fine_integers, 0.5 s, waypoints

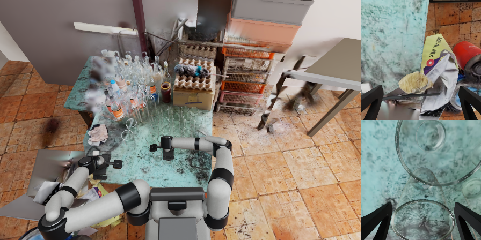R 375 45 93, -1 0 -100, 100 -2 -1, 74. L 241 384 197, 1 -1 -100, -100 2 -1, 89. Camera -185 5 1291, 56 -3 -83, -4 -100 1
37490,4488,9308,-22380,-21949,109,7395,24058,38386,19657,21936,-22486,154,8886

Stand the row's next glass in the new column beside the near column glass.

39298,3386,16014,-22337,-21965,70,7498,23960,38439,19697,21976,-22450,220,8886
